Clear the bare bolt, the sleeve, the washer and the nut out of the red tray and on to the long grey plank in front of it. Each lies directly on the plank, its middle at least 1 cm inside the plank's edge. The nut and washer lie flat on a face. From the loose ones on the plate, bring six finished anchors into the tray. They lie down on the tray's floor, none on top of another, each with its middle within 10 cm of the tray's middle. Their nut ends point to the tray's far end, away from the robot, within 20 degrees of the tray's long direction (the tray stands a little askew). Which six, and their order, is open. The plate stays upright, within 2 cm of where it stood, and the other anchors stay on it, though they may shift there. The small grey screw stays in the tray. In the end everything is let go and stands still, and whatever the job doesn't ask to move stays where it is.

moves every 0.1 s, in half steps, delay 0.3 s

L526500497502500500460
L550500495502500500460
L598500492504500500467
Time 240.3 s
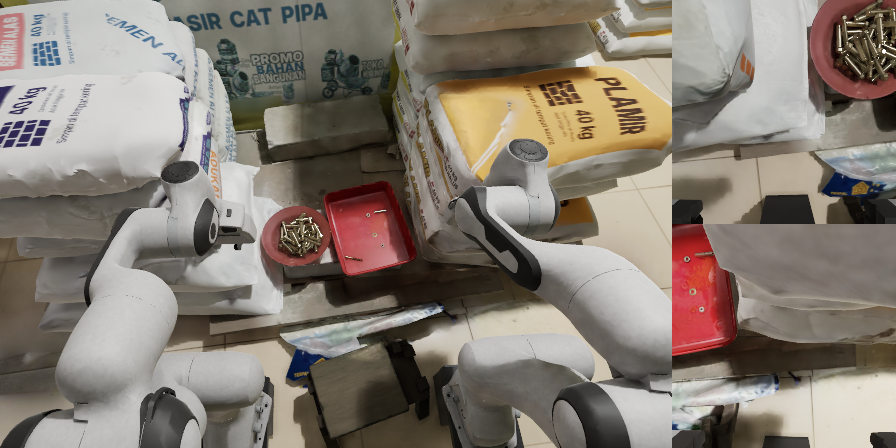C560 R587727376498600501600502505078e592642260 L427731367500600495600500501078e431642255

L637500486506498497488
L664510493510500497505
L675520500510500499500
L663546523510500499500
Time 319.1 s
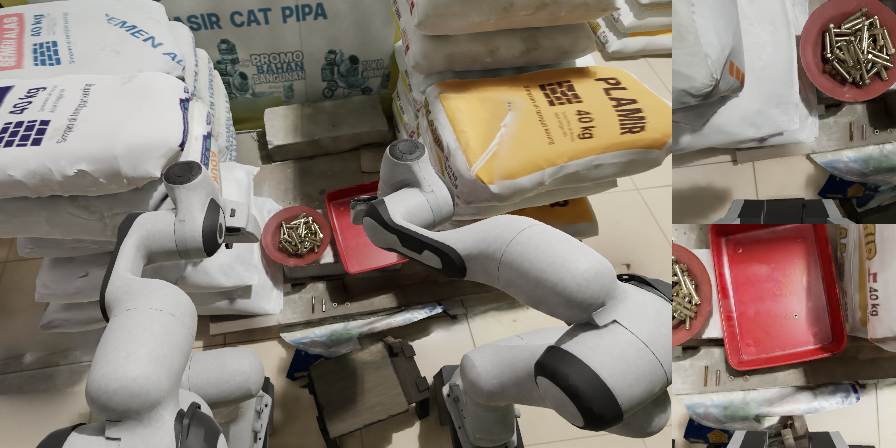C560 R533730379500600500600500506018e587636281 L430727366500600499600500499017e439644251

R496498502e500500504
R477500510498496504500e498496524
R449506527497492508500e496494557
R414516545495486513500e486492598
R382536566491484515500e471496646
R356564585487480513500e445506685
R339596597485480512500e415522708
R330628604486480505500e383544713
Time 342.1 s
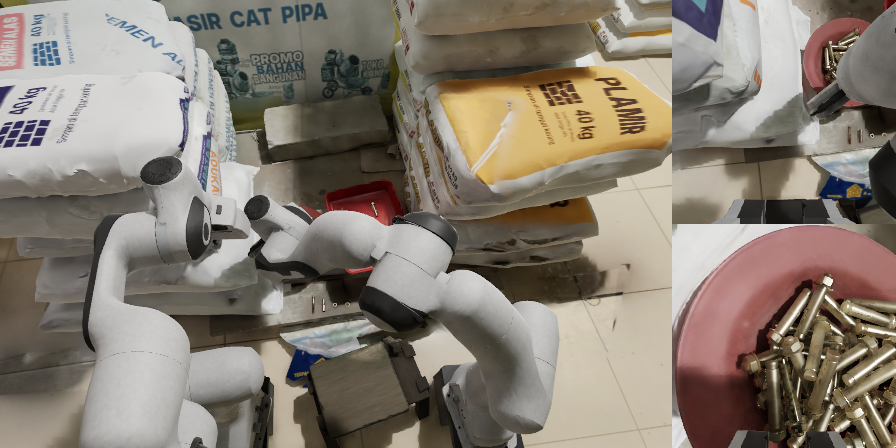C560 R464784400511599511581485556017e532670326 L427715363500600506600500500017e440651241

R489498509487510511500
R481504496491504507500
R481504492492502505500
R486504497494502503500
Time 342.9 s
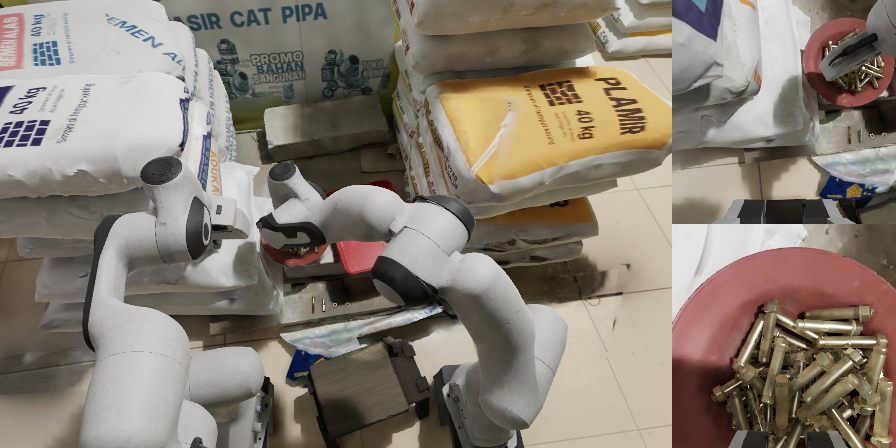C560 R467781407500600498589501546017e538669334 L427715363500600506600500500017e440651241

R499510508
R501510508
R501508506
R500504504
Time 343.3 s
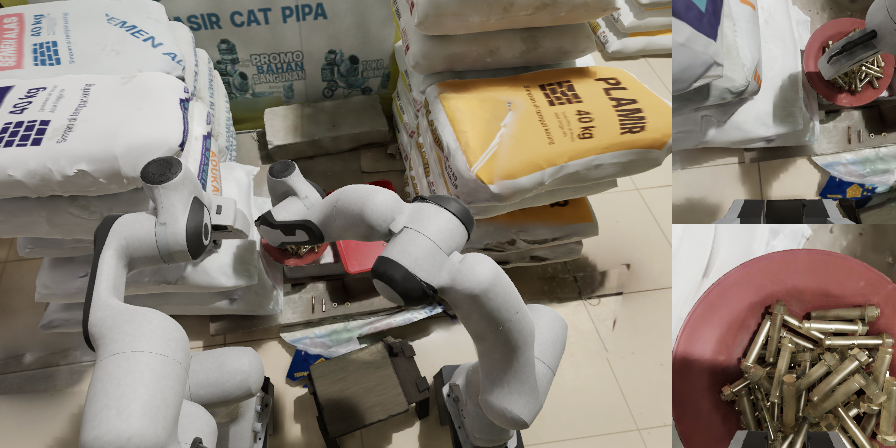C560 R466780406499600497589503546017e537670334 L427715363500600506600500500017e440651241

hold
hold
R500496500
R502496498
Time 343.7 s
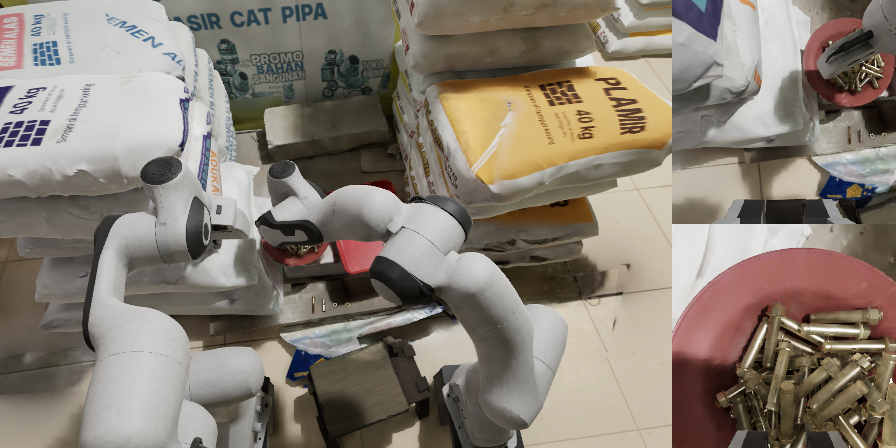C560 R465782407499600497589502546017e537671334 L427715363500600506600500500017e440651241

R502498498
R502498498
R502498498
R502498498
R502498498
R502498498
R502498498
R502498498
R498504502
R497510506
R493516511
R492522517500502500500
R489536515
R489550515
R491554513
R489552513
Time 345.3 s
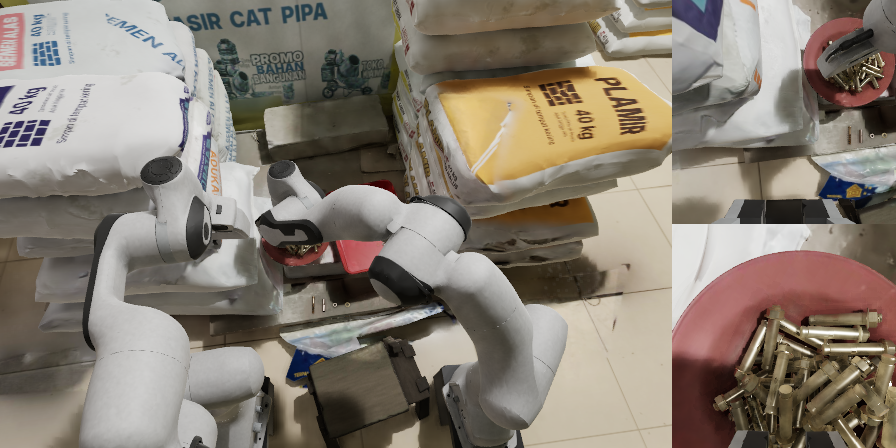C560 R465783408499600497589502546017e536672335 L427715363500600506600500500017e440651241

R489542513
R487534513
R487528513
R487526511
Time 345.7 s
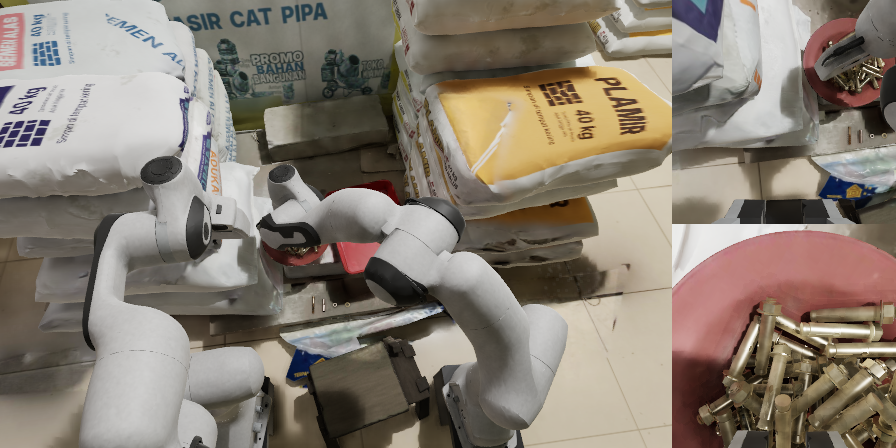C560 R466789408501600496589501545017e535675336 L427715363500600506600500500017e440651241

R487520511
R489518511
R487514511
R487512511
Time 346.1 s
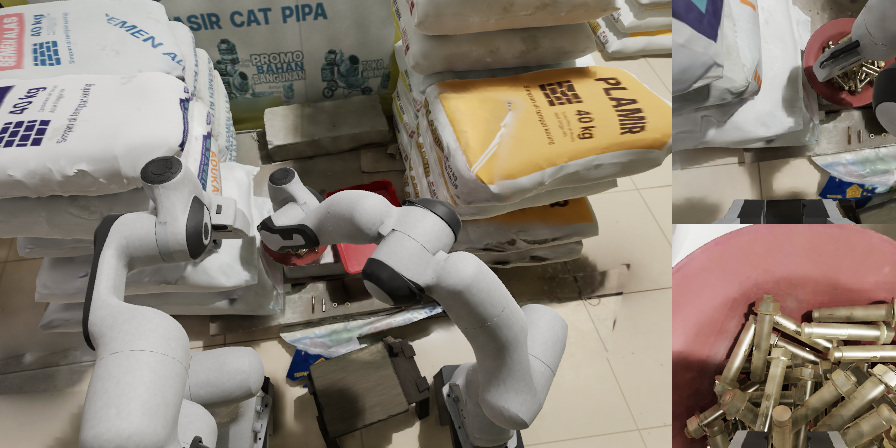C560 R466791408501600496589501545017e534677337 L427715363500600506600500500017e440651241

R487512511
R489512511
R491512509
R492510505
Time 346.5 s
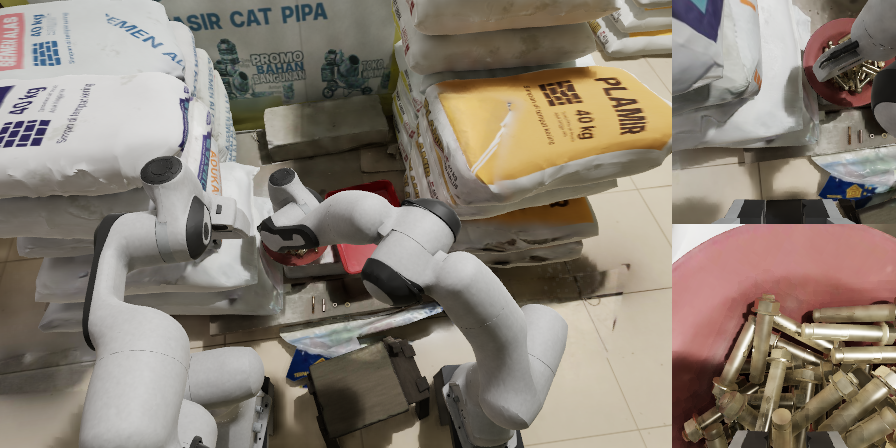C560 R466792408501600496589501545017e534677337 L427715363500600506600500500017e440651241

R494506503500500502495
R496500500500500502495
R500498498500500500494
R502498498500500500495
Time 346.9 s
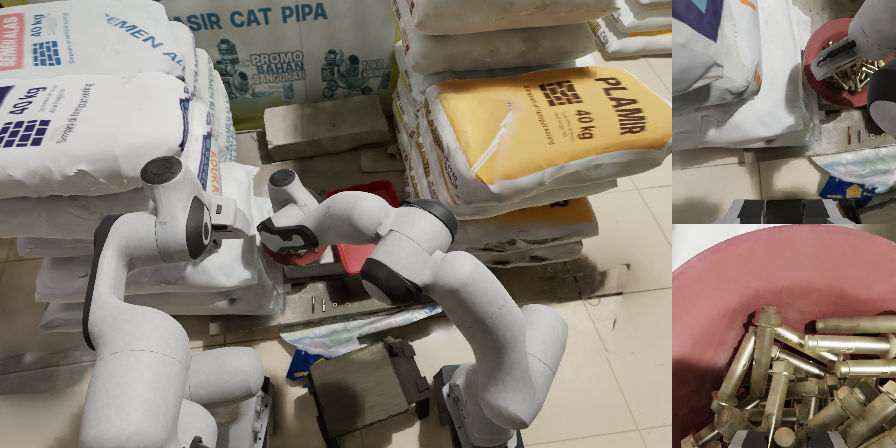C560 R464793410499600497589502545016e533679338 L427715363500600506600500500017e440651241

R502498498500500500495
R502498498500500500495
R502498498500500500506
hold
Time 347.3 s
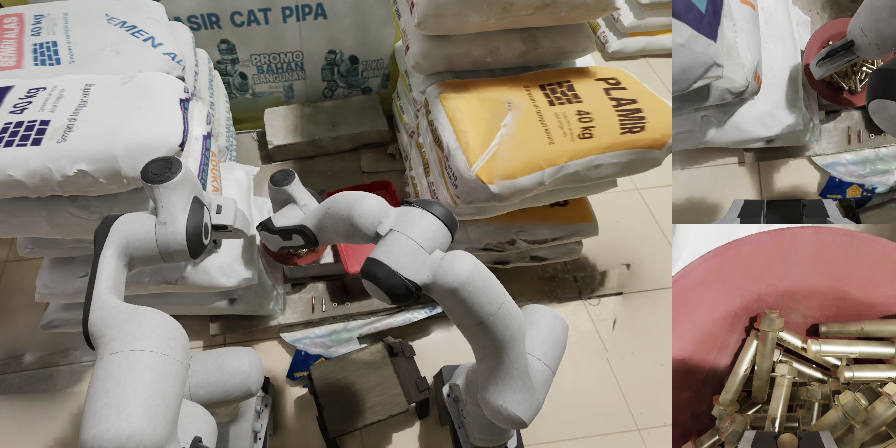C560 R464794410499600497589502545010e533679338 L427715363500600506600500500017e440651241

R502492498
R502486498
R502476498
R502468498
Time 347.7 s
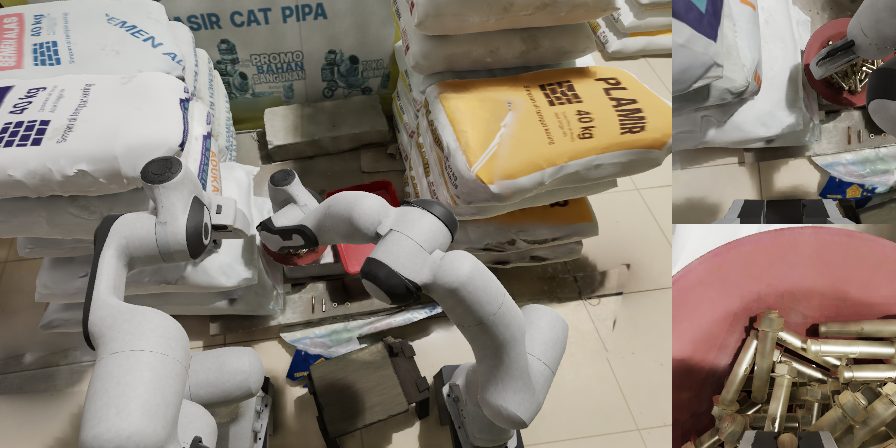C560 R464794410499600497589502545010e533679338 L427715363500600506600500500017e440651241

R502468498
R504472496
R506478495
R507484493
